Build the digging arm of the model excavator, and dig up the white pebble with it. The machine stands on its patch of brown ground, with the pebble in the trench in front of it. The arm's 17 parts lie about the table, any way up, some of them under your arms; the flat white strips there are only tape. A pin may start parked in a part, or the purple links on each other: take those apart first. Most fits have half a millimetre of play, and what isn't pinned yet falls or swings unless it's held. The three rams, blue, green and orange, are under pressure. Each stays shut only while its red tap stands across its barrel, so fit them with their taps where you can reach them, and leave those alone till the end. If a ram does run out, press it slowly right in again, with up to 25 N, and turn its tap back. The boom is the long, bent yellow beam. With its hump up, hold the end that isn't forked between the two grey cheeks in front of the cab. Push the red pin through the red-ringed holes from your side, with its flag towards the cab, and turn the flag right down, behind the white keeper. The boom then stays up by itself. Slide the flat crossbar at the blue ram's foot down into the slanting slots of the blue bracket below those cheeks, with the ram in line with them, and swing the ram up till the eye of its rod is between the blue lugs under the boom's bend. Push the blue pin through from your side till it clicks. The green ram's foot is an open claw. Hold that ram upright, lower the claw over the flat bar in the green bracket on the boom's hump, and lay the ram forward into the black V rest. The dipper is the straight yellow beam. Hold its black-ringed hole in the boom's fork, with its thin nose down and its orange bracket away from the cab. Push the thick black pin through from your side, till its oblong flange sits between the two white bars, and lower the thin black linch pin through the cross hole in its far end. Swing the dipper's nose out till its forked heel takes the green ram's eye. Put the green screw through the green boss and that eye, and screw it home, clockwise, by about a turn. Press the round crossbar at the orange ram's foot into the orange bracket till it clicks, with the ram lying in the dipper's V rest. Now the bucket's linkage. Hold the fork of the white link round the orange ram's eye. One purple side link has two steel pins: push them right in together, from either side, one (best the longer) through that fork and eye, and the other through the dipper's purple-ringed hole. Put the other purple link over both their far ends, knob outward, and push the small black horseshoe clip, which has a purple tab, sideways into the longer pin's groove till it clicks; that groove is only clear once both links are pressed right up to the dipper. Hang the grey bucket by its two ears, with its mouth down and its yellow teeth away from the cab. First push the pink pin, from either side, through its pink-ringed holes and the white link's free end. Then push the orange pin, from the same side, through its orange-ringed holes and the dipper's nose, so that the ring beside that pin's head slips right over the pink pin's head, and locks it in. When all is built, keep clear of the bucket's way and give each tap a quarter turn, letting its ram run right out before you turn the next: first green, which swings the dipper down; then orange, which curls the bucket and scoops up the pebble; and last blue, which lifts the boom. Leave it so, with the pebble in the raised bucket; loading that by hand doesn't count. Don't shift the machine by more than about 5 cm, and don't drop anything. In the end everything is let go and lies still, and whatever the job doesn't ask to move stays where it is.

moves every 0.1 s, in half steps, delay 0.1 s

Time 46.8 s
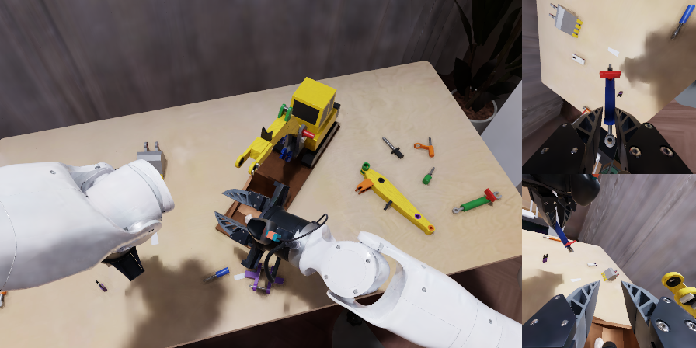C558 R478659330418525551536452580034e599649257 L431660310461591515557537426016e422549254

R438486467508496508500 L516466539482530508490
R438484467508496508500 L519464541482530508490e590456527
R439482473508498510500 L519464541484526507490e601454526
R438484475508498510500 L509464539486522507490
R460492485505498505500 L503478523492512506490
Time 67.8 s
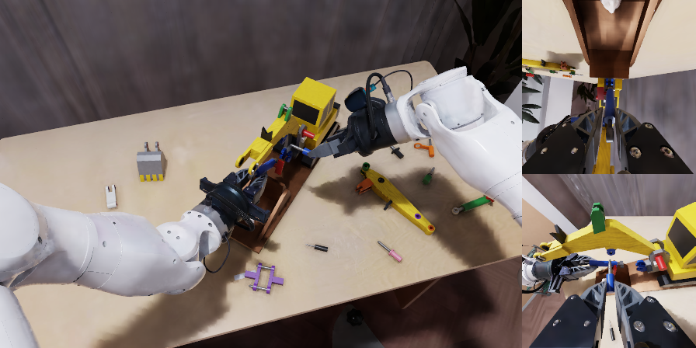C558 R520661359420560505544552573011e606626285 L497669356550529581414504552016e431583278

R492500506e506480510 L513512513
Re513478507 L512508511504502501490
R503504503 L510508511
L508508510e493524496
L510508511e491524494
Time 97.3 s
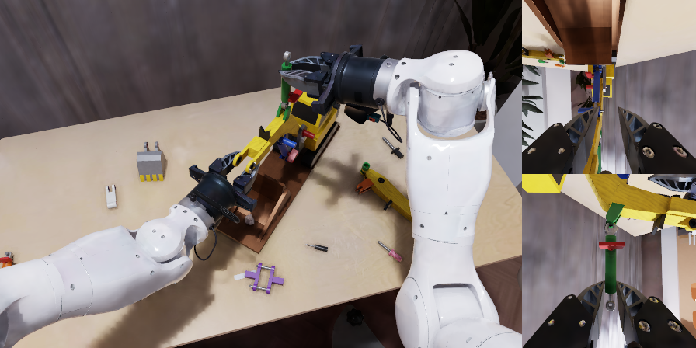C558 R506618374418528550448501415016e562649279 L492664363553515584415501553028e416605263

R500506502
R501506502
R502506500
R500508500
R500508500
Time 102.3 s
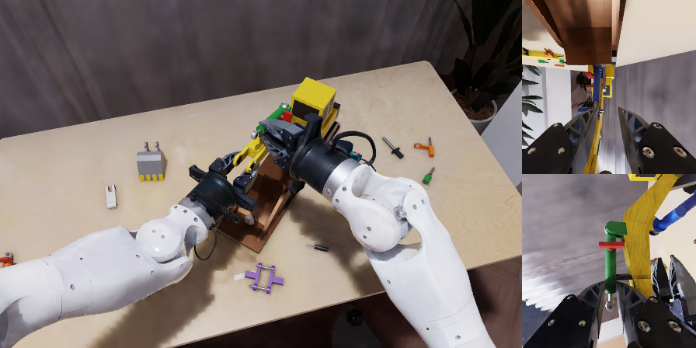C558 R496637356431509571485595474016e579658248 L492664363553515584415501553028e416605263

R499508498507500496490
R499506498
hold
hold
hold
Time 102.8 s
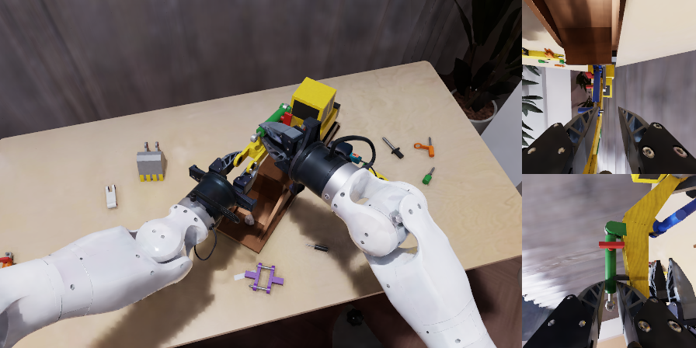C558 R496638356431508572487597477016e580658247 L492664363553515584415501553028e416605263

R500502500499500498514
R500502500499500498514
R500498500500500500511
R500496500
hold
hold
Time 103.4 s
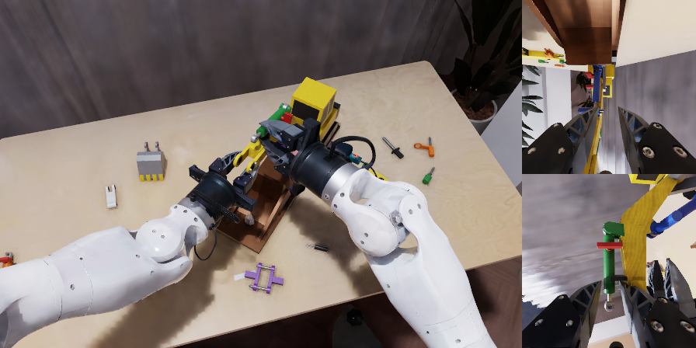C558 R496639356431509572488597477028e582658245 L492664363553515584415501553028e416605263

hold
R516494483
R535492465501500502500
R544498461505500495500
R543504465508500485500
R536506478512498474500
R530510487516496467500
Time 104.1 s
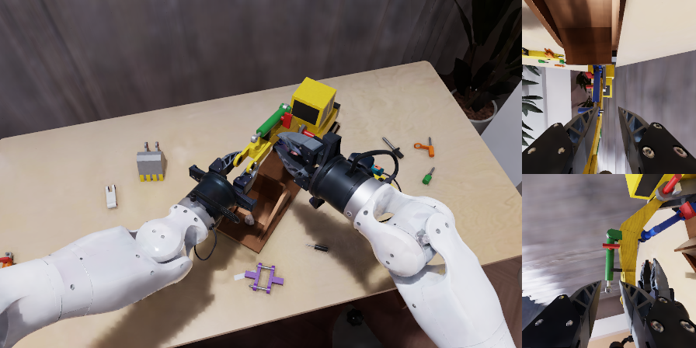C558 R505638348431511571498598483029e590655240 L492664363553515584415501553028e416605263

R529508492516496467527
R526510494516494467527
R525508498516494467514
R525510500516494467500
R523508499516492467500
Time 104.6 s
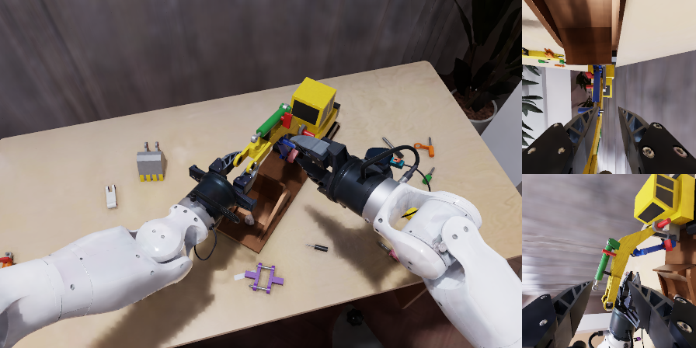C558 R511641346432521570526596497055e600651242 L492664363553515584415501553028e416605263

R523506499516492467500
R522504501518490467500
R522506503516490467500
R521506505516490467500e523480518
R519506505516488467500e523480518
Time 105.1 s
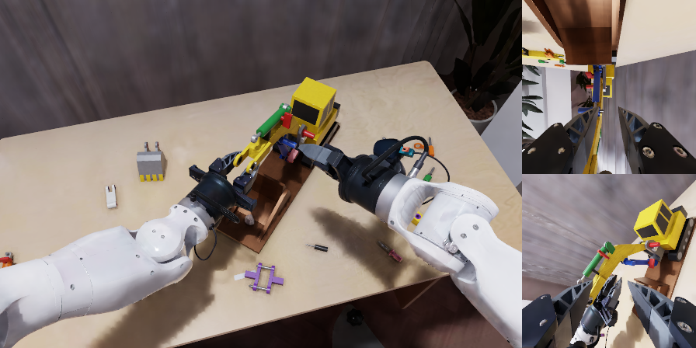C558 R517644346434532568554583514055e610644246 L492664363553515584415501553028e416605263

R521506505516488469500
R521506505516488469500
R521506507516488469500
R519506507516486469500
R517508506514484468500
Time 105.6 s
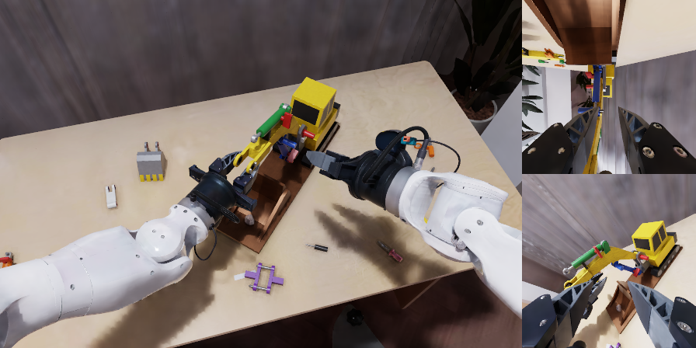C558 R522646347437541565573560532055e616637251 L492664363553515584415501553028e416605263

R519508507514484468500
R519508507514484468500
R519510507514484468500
R519508507513482470500
R519510507511482470500
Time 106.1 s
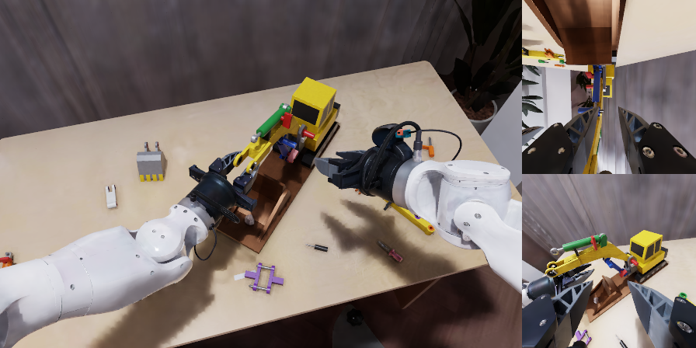C558 R527649348440552561580532551055e622629257 L492664363553515584415501553028e416605263

R519510508513482470500
R517508508513480470500
R519510508511480470500
R518508510511480472500
R519508508511480472500e512450526
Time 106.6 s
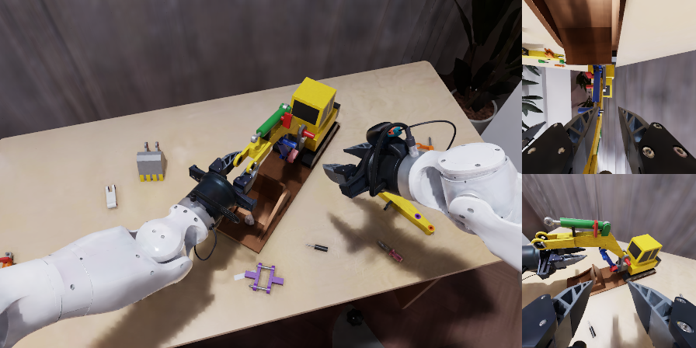C558 R531652349445561557574504567055e626619263 L492664363553515584415501553028e416605263

R519508508511478472500e512450526
R518510510511476472500
R518510510509478471500
R517508508508480475500
R512504509507482481500
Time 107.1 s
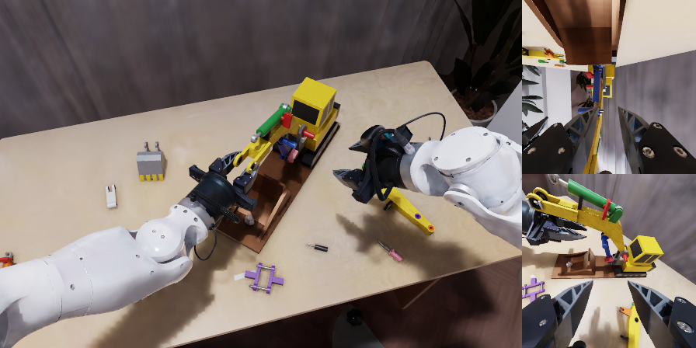C558 R536655351450570551555480581055e628611268 L492664363553515584415501553028e416605263

R512506509506486483500
R510504509506484483500e501478513
R511506505504482482500e501476513
R512504509506484483500
R507502506504492493500
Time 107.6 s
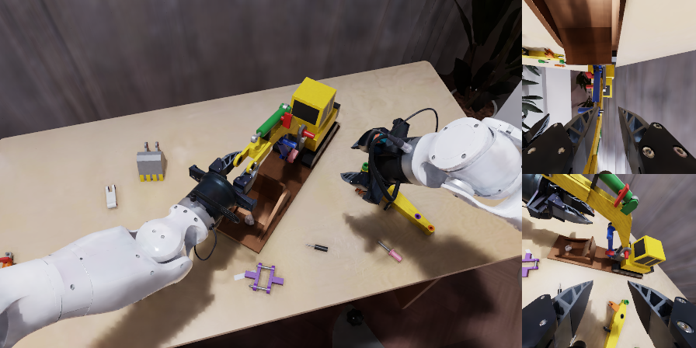C558 R539657352455576547537468587055e628606271 L492664363553515584415501553028e416605263

hold
hold
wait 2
R507504506503488488500
R513508507505476479500
R512508509507472477500
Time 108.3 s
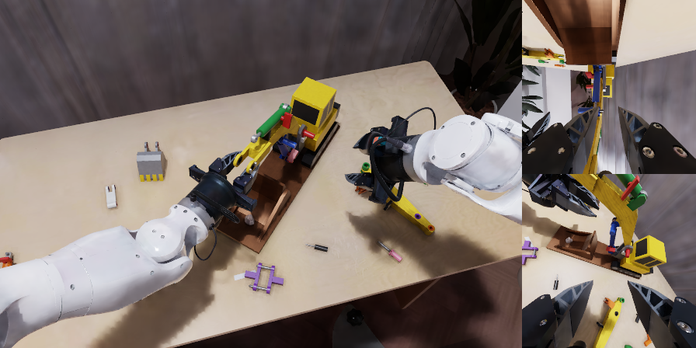C558 R540658353457578545527463589055e628605272 L492664363553515584415501553028e416605263

R512510509507472477500
R512510509506472477500
R514508510506472477500
R514508510505472479500
R512510509503470478500
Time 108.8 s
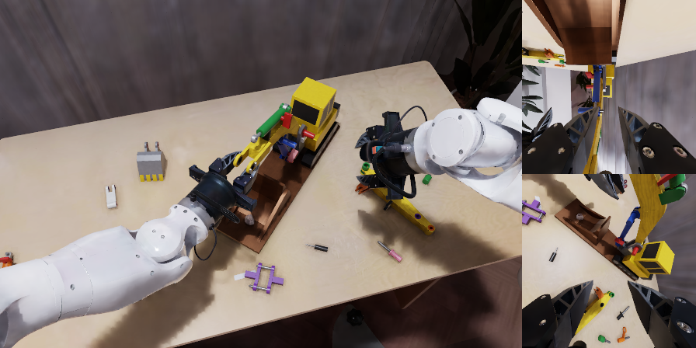C558 R544661355464585539493456590055e626604276 L492664363553515584415501553028e416605263

R512512509503470480500
R512510509503470480500
R514512510503470480500
R512510509503468480500
R514512510503468480500
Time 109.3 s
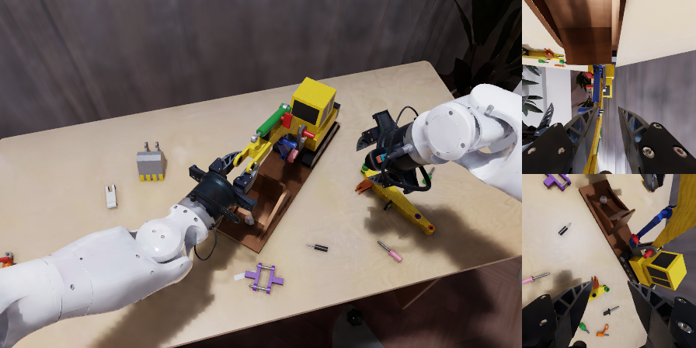C558 R548664356470590531459459581055e624603279 L492664363553515584415501553028e416605263

R512512509502468482500
R514514510500468484500
R514512510500468484500
R514512510500468484500
R512514509500468484500
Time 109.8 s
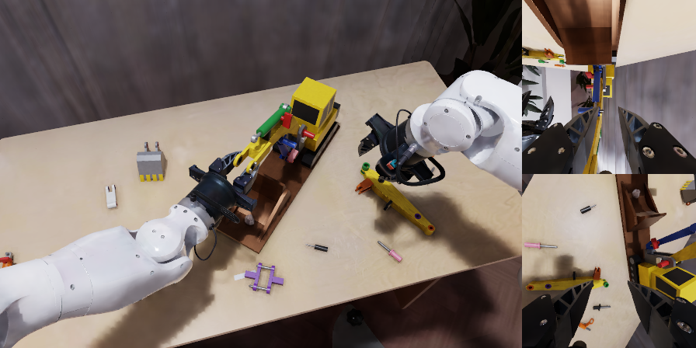C558 R552668358477594523430467563055e621604283 L492664363553515584415501553028e416605263

R514514511500468484500
R512514509497466485500
R512514509497466485500
R514514510497468485500
R514516510497466487500
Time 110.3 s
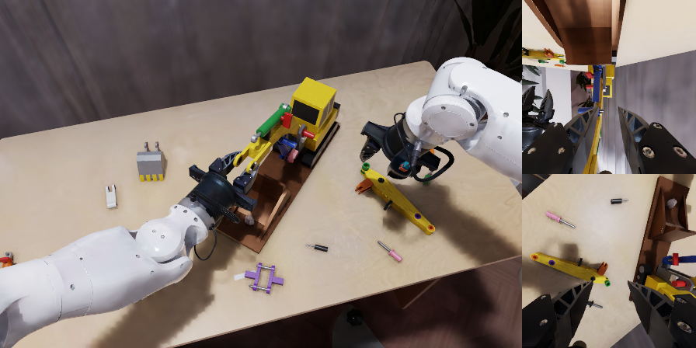C558 R556672360485598515409480538055e617605287 L492664363553515584415501553029e416605263

R514516510497466487500
R514516510497466487500
R512516509496466489500
R514518510495466488500e483486521
R514518510495466488500e480482522
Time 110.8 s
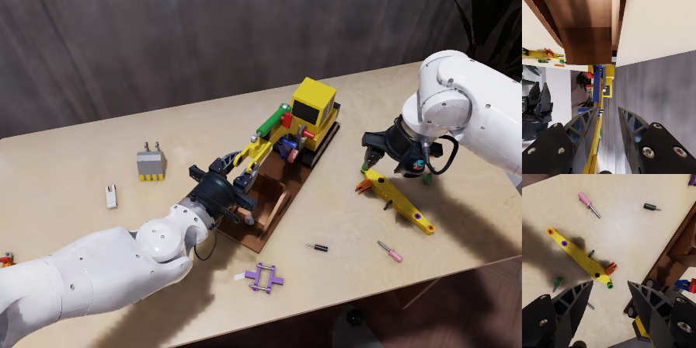C558 R560676362492599508401491506055e613604292 L492664363553515584415501553029e416605263

R516518510495466488500
R515520508494466490500
R513522507494466492500
R528520511493462486500e430350553
R542522512492458484500e409366553
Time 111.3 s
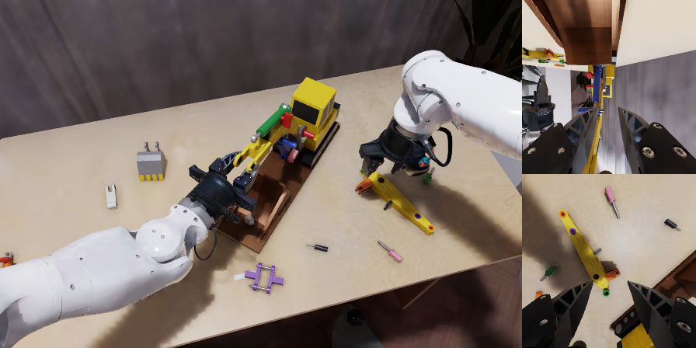C558 R559683362495600500404496474055e604592300 L492664363553515584415501553029e416605263

R556520513492456482500e407402544
R558508516495470485500e432434527
R546508513495476486500e448468519
R529512509496478491500
R510514502497484495500
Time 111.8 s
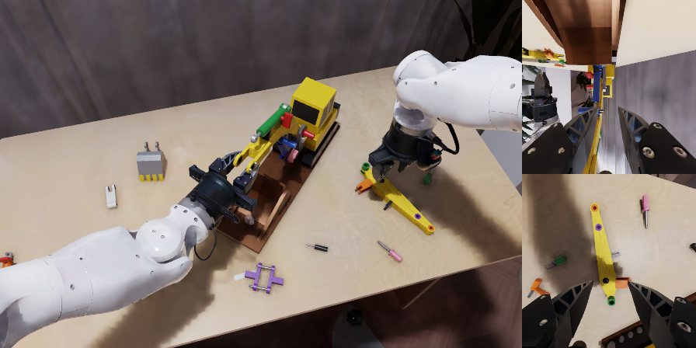C558 R566687364504600495413501451055e591578307 L492664363553515584415501553029e416605263

R506514499497492497500
R502514499e469490509
R504516499500496498500e465486510
R512512503501494496500
R506510501
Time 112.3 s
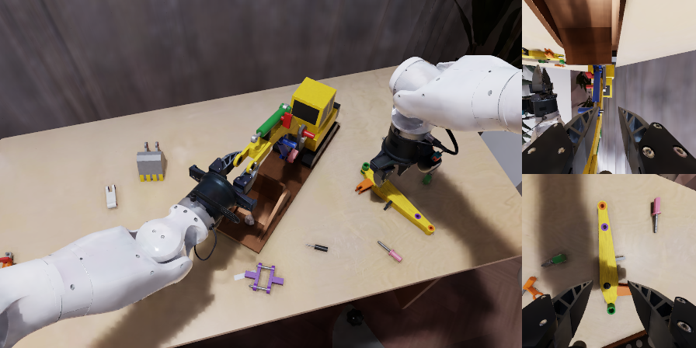C558 R567691364506600493416501445055e586578308 L492664363553515584415501553029e416605263

R501506502
Re485496505
Re485494503
hold
hold
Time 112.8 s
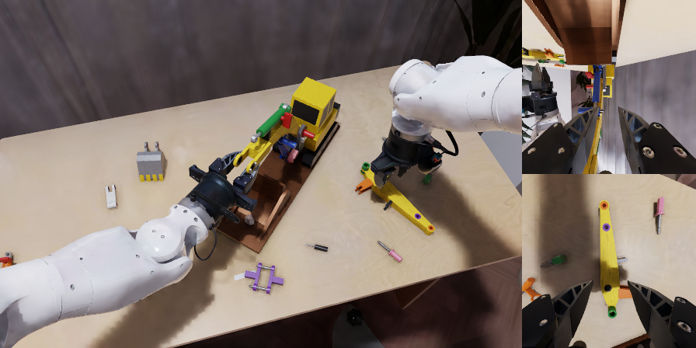C558 R568692364506600493417501445055e584578309 L492664363553515584415501553029e416605263

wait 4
R500510498501496502500
R503520497505492505500
R507532489507490506500
R510538486506490508500e509502498
R507538487503494505500e498508501
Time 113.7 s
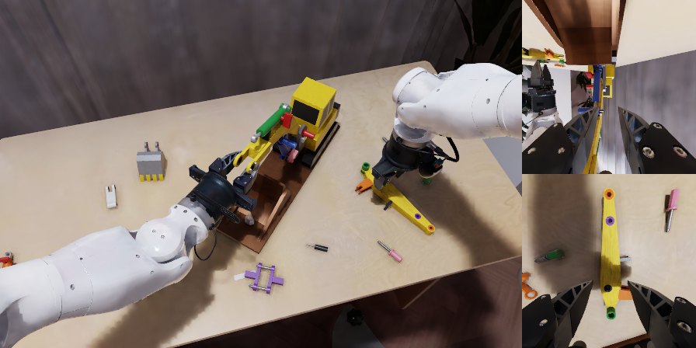C558 R567696364501600499420500440055e585578309 L492664363553515584415501553029e416605263

R509538490
R501532496
R501526496
R498514500
R499506498
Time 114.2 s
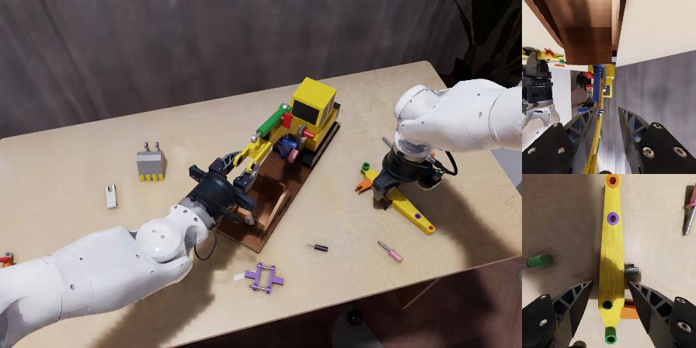C558 R569703363501600500421500438055e584582309 L492664363553515584415501553029e416605263

R500502500502498500460
R500502500501498502460
R500500498500500500460
R502500499500502500465
R500500498500500500465
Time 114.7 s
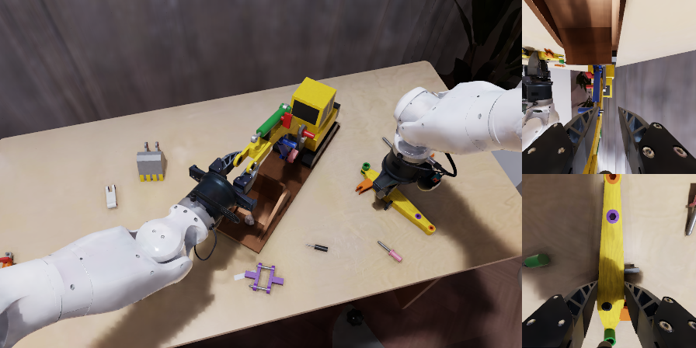C558 R568703363500600500422500438037e585582309 L492664363553515584415501553029e416605263

R500500498500500500465
R499482494
R501464488
R501454486
R500452484
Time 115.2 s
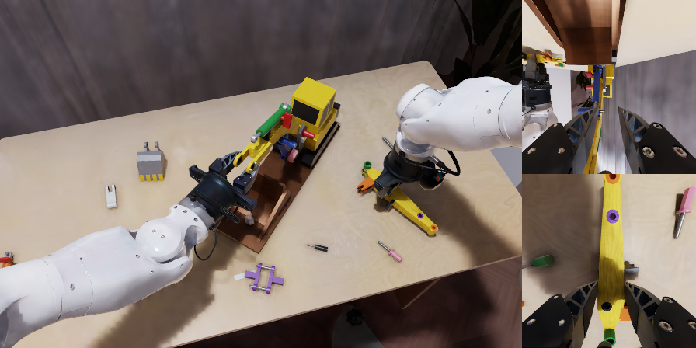C558 R568699361500600500422500438037e586578308 L492664363553515584415501553029e416605263

R500470490
R501490496
R503502497
Re491498502
hold
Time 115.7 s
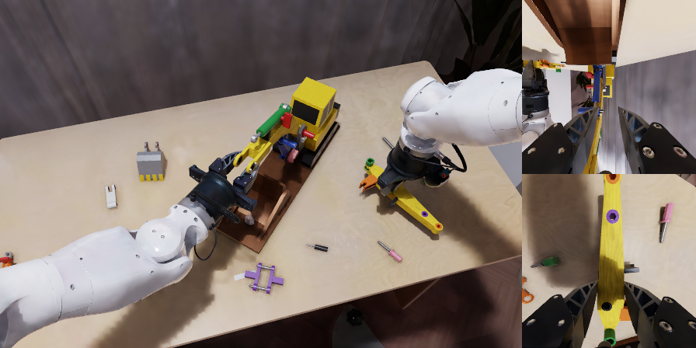C558 R568694360500600500421500438037e589573307 L492664363553515584415501553029e416605263

hold
hold
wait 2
R481486493501500504490 L501494486502500509509
R462474485502500509490 L504490472507502516509
R449468482503500515490 L509486461511506521505
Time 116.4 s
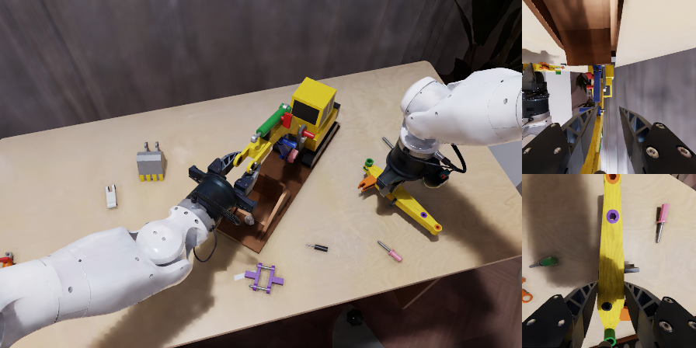C558 R566692359498600501421499438037e589571306 L492663361552515584416496554035e415603263

R445466481504500517490 L508490457512506526500
R447464481506500520490 L511490455513506530500
R445464479505500522490 L513490456515506530500
R447464479505502524490 L513488456517508531500
R445464481506502526490 L510492457517508533500
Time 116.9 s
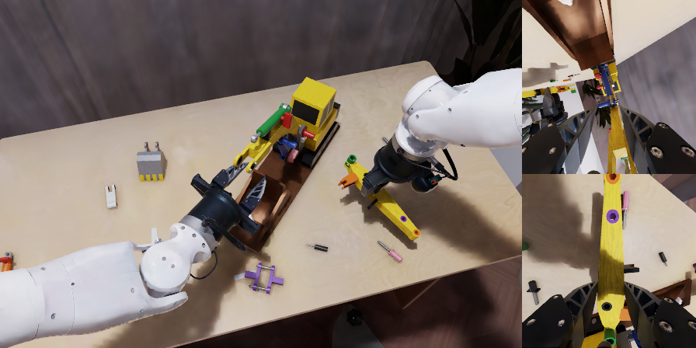C558 R552684354481598505422488438037e595565302 L495660350553518583424467555037e412598261

R445464481506502526490 L509492461515508532500
R445464479506500526490 L511494462515508530500
R445464479506500526490 L510492465517508531500e492492490
R445464479506500526490 L512496466515508532500e494492490
R445464479506500526490 L512494468515508530500
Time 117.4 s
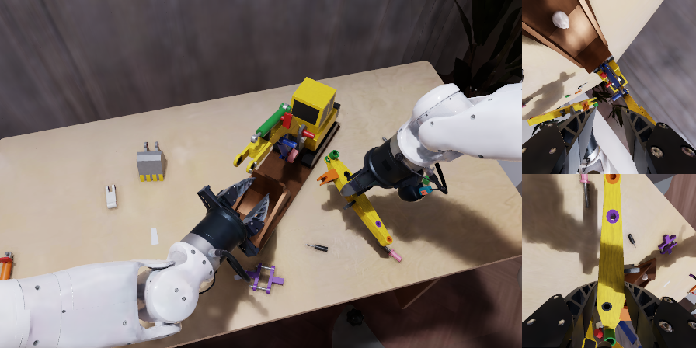C558 R538675349459590511426474438037e604564296 L497659340553521582443437553037e411593259

R445464479505502524490 L514492468517510531500
R445464479505502524490 L511496470517510531500
R445462479505500522490e528518484 L515496471517510531500
R448464477504500519490e524516487 L515498471515510530500
R445464479504500519490 L517496471515512530500
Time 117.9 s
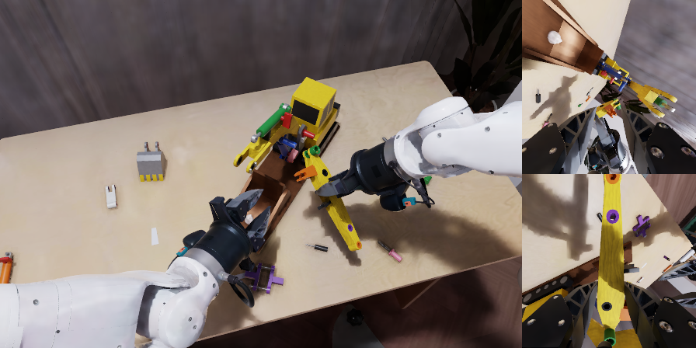C558 R524665344441579516432462437037e610566292 L500658333553524582469416545037e411589260

R453470481503500515490 L517496473517512531500
R459476482502500511490 L516498475517512531500
R476486488 L516500477517512531500
R493496494 L518500477517512531500
L518500477515512530500e540462538
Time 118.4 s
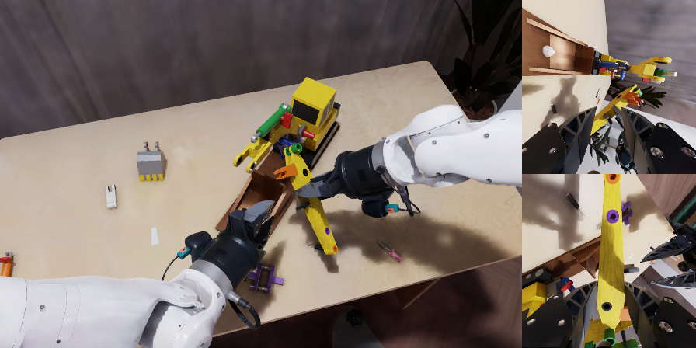C558 R515659340433573517436457436037e611567291 L503657327553526581499405531037e414584264

L517500479515512530500e549456544
L519502482517514531500
L518504484517514531500
L520504486517512531500e561466539
L521504489517512531500e572462542
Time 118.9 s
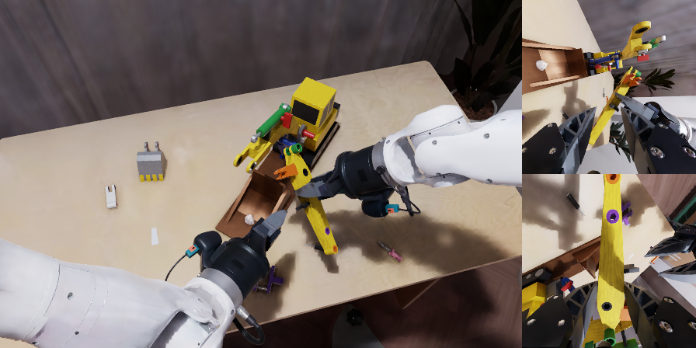C558 R515659340433573517436457436037e611567291 L507657323554528580529405515037e425576272

L523506489517516533500
L520508492517514531500
L523508499517514531500
L526512504517514531500e588474529
L524510512516512526500e591476525
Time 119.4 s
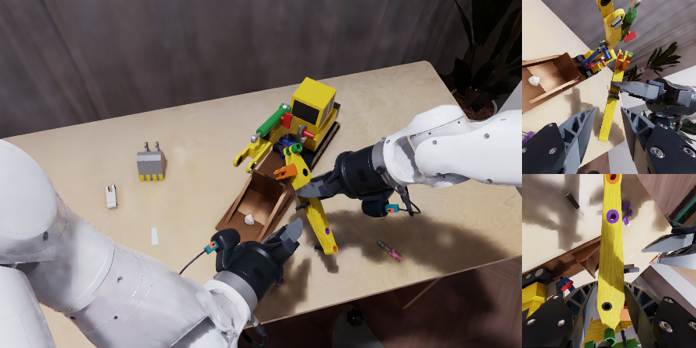C558 R515659340433573517436457436037e611567291 L512659322554531578555417495037e440569280

L522510511513512522500
L514506511509508514500
L510506511504504507500
L509506512
L509506512e535498506
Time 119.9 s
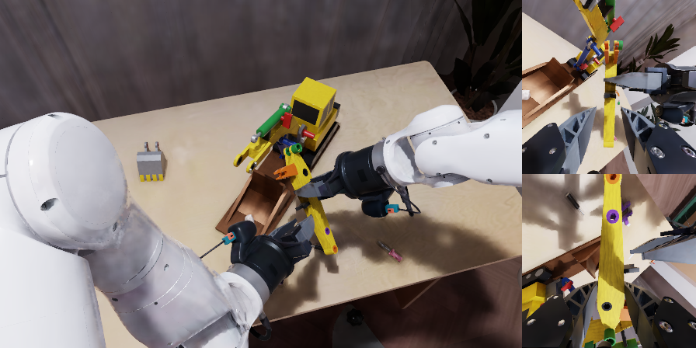C558 R515659340433573517436457436037e611567291 L517661324555532577565426485037e454566284

L512504511501500502500e542494506
L510504511503502505500
L508502510
L503502507
Le512498501
